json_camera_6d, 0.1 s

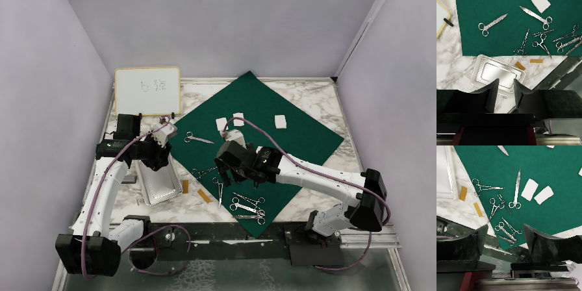R 65 90 855, -23 -5 97, 90 -39 19, 88. L -194 45 858, 47 2 88, 69 61 -39, 38. Camera 950, 0 -49 -87
{"right": {"position": [0.065, 0.090, 0.855], "rotation": [-0.373, -0.919, -0.130, 0.899, -0.393, 0.193], "gripper": 0.088}, "left": {"position": [-0.194, 0.045, 0.858], "rotation": [0.548, -0.791, -0.273, 0.691, 0.612, -0.386], "gripper": 0.038}}

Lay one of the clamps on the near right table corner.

{"right": {"position": [0.061, 0.103, 0.870], "rotation": [-0.348, -0.930, -0.115, 0.911, -0.365, 0.193], "gripper": 0.088}, "left": {"position": [-0.194, 0.054, 0.873], "rotation": [0.573, -0.767, -0.290, 0.673, 0.642, -0.368], "gripper": 0.038}}
